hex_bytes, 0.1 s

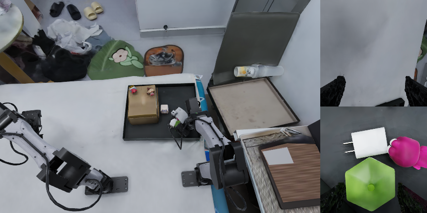R 96 916 373, -26 94 23, 68 1 73, 69. L -538 732 309, -21 90 39, -11 -42 90, 78. Camera 959, -2 88 48, 100 2 0

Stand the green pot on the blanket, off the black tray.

7F27FD81F8007F880140F8008008008008008002BC
